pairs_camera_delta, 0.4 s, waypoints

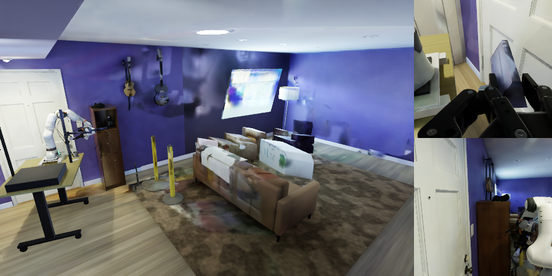R -2050 11 3356, -93 37 -3, -14 -28 95, 36. Camera 1035, 0 -95 -31

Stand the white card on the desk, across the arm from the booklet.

position x=-151 y=+61 z=-52 rotation rx=+2.8 ry=-22.9 rz=-9.7 grip=-1
